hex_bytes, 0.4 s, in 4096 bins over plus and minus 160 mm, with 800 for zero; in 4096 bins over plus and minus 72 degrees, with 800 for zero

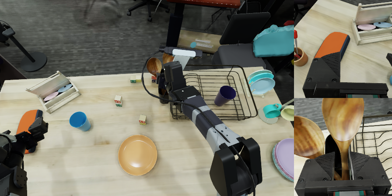R 94 627 451, -5 62 78, 99 10 -1, 30. L -455 564 186, -42 46 79, 88 0 47, 93. Camera 777, 0 88 47, 100 0 0

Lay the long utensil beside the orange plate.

7FB8087FE80080A802EF3800800800800800800000
